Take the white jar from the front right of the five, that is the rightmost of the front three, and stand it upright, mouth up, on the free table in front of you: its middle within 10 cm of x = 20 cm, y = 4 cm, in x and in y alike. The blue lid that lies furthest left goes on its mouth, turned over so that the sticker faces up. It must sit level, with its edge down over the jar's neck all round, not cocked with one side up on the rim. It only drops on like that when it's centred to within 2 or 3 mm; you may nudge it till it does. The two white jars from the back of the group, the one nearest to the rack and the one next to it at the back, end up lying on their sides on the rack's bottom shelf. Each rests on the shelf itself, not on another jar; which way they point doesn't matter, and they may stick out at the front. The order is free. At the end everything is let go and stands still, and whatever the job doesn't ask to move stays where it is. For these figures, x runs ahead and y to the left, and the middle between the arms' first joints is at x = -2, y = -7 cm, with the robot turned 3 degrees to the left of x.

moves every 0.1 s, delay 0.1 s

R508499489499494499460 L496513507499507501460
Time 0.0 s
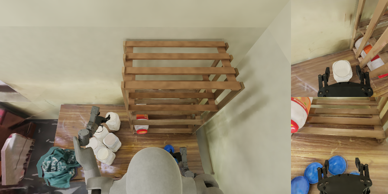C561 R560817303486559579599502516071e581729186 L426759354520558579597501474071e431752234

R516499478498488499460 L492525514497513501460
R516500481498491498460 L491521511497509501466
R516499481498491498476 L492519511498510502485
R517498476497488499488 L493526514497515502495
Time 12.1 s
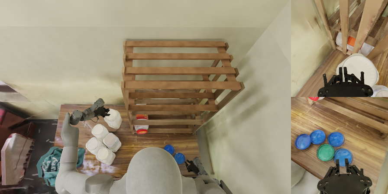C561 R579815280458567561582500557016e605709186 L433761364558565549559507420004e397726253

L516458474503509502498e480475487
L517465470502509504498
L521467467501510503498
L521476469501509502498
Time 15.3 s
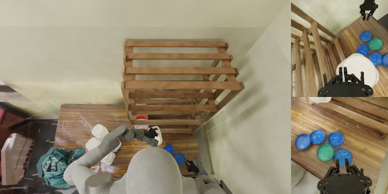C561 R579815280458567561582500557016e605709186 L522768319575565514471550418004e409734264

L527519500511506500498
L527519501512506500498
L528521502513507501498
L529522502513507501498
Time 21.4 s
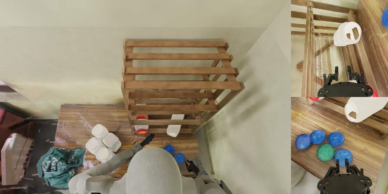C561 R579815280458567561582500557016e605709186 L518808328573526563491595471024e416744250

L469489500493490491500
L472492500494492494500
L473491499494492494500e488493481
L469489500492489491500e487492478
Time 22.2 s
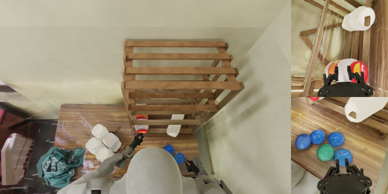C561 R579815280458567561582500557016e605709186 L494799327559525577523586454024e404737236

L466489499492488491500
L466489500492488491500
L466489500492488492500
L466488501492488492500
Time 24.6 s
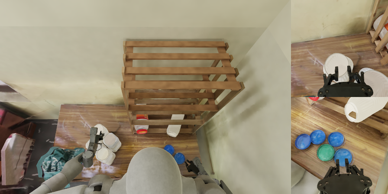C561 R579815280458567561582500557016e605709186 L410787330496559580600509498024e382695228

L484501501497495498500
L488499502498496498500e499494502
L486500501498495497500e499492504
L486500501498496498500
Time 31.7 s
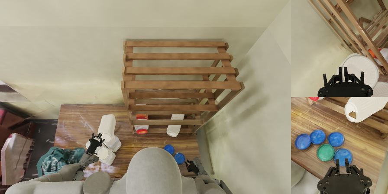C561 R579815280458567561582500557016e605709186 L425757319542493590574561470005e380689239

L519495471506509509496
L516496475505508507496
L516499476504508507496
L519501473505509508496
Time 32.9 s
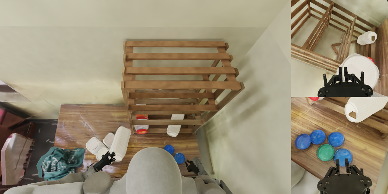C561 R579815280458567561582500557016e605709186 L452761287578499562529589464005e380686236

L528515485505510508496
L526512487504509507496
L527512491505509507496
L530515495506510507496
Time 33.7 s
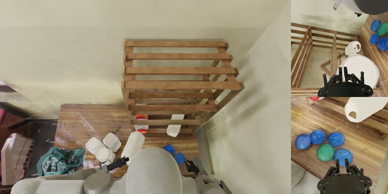C561 R579815280458567561582500557016e605709186 L473774280590512542500596473005e381694242

L530512511507508506496
L530514515508507507496
L529513516508507506496
L528513517508506505496
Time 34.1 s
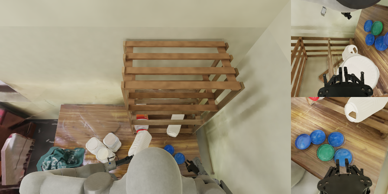C561 R579815280458567561582500557016e605709186 L487782285593520532484597483005e384703250

L527514519508505506496
L527514519507505506496
L527513521507504506496
L526514522507504506496
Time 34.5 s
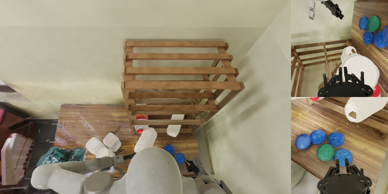C561 R579815280458567561582500557016e605709186 L496788291593526527475597492005e388709257

L525513521507504506496e515518514
L524514522508502507496e515518512
L524515522507501506496
L524515521507502506496
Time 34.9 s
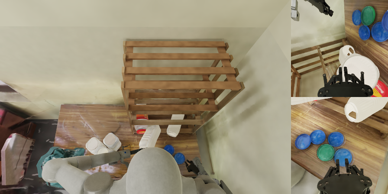C561 R579815280458567561582500557016e605709186 L505795300590534526464593503005e394716263

L523515523507502507496
L523515525507501507496
L523515525508501506496
L522515525508500506496
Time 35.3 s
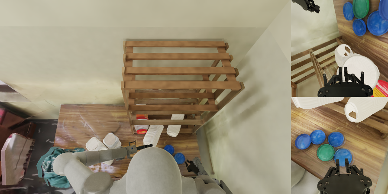C561 R579815280458567561582500557016e605709186 L515805310586543528453587512005e403723272

L521516525507500507496
L521515525507500507496
L521514526508500507496
L521514525507500506496
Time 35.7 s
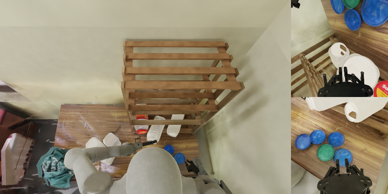C561 R579815280458567561582500557016e605709186 L523813320581550532443580520005e413728278

L519513522506499506496
L513508516505499504496
L510507512504500502496
L507510511503500502496
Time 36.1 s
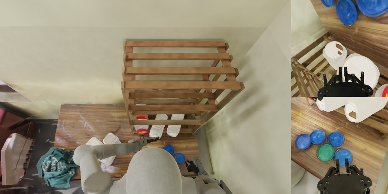C561 R579815280458567561582500557016e605709186 L529818327576553536437573525005e422731282

L507510508502500502496
L506508505502500502496
L505507504e508506497
L504506503501500501496e506506497
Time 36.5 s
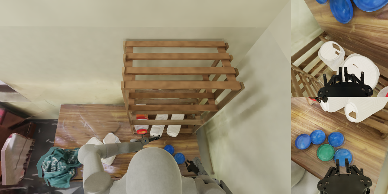C561 R579815280458567561582500557016e605709186 L530822331575555538435571527005e426733283

L504504503
L503504503501500501496
L503505503
L503505503501500501496
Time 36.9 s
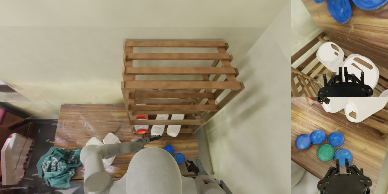C561 R579815280458567561582500557016e605709186 L532824332574555539434569528005e429735282

L502503501
hold
hold
hold
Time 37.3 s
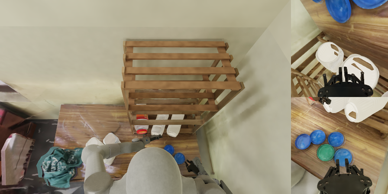C561 R579815280458567561582500557016e605709186 L533824333574555539433569529005e430735282

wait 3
L499501500500500500520
L499501500500500500520
L500500500500500500516
hold
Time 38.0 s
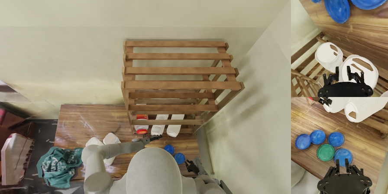C561 R579815280458567561582500557016e605709186 L532825333573556540433568528023e430735282

hold
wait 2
L496499489
L490499478
L485499483497498499500
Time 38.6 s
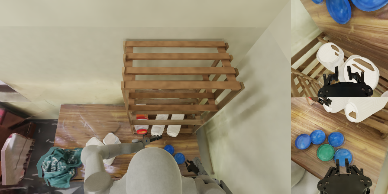C561 R579815280458567561582500557016e605709186 L532824330574555540433569529024e429735281

L485495494495495497500
L478489500493491495500
L470486499490488492500
L466484499489487491500
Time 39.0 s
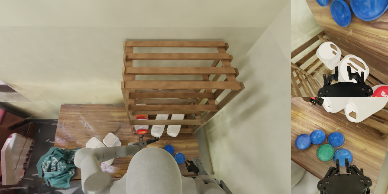C561 R579815280458567561582500557016e605709186 L524822326573554541435575516024e420734277

L466484499489486492500
L467484499489486492500
L467484499489487491500
L467484499489487491500
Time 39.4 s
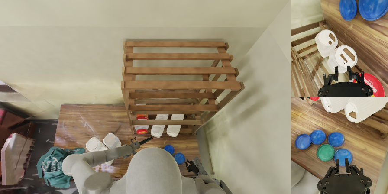C561 R579815280458567561582500557016e605709186 L511815325571552547445583491024e408730270

L467484499489486491500
L467484498489486491500
L467485498489486492500
L467485499489486492500e479486476
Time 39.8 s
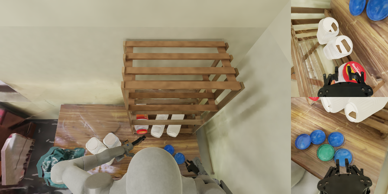C561 R579815280458567561582500557016e605709186 L497809324568551552461586467024e398724261

L468484499489487491500e481486476
L467485499489486491500
L468485499490486492500
L469486498490486492500
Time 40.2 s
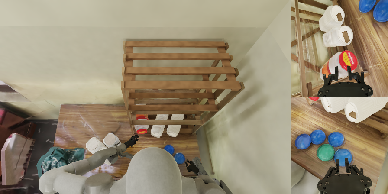C561 R579815280458567561582500557016e605709186 L486804323565551557479583449024e392719253

L469486499490486492500
L469487499490486492500
L469487499490486492500
L470487499490487492500
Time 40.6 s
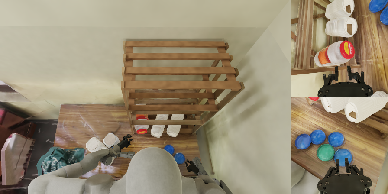C561 R579815280458567561582500557016e605709186 L473798321559552562502575434024e386711247

L470487500490486492500
L469488500490486492500
L470489499490486492500
R486506497500494500500 L473491500491488493500
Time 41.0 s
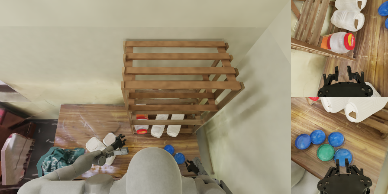C561 R579815280458567561582500557016e605710187 L460793320552555565529560426024e382701242

R472512495500488500500 L477493500493490494500
R469513496500487500500 L480494501494491495500
R470513497500488499500 L480494501494491494500
R468514497500488499500 L479494501494490494500
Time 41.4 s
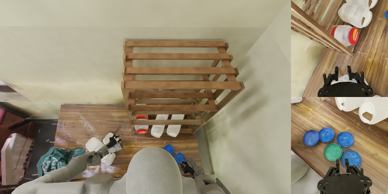C561 R569820277450568553572499569016e606713190 L450791320547558566547548425024e381694239

R469513497499488500500 L479496500494491495500
R469513497499488500500 L480495500494491494500
R469513497500487500500 L478496501493490494500
R469512497500488500500 L479496501494491495500
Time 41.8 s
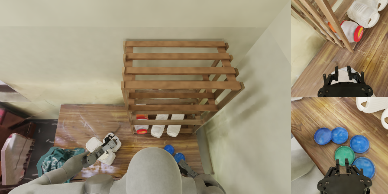C561 R556825274441569543559500581016e607719194 L442789319544560567561535429024e380689237

R469513498500488499500 L479496502494491495500
R467514497500488500500 L478497502494490494500
R469512498500489500500 L479497502495491495500
R469512498500488500500 L479498502494491495500
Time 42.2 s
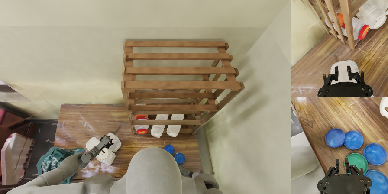C561 R545830272436570532545500589016e606725199 L435788319541562567572523435024e380685236

R468513498500488500500 L478497502494490494500
R470512499500489500500 L479496503495491495500
R481507500500494500500 L486498502497495498500
R485505501500495500500 L489498503498496498500
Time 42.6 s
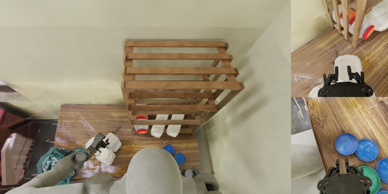C561 R532836269432570520528500596016e602732205 L428788318537565566582510444024e380681234

R484507498500494500500 L489498502497495497500
R484506500500495500500 L488498502498495498500
R487504500500496500500 L490498502499496498500
R490503500500496500500 L492498502499497499500
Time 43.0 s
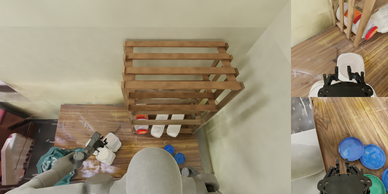C561 R526838268431571515521500598016e600735208 L424788318536566566586504449024e380679234

R491503500500497500500 L493499501499498499500
R493503501500498500500 L495499501499498499500
R493503500500498500500 L494499502
R493502500500498500500 L494499501499498499500
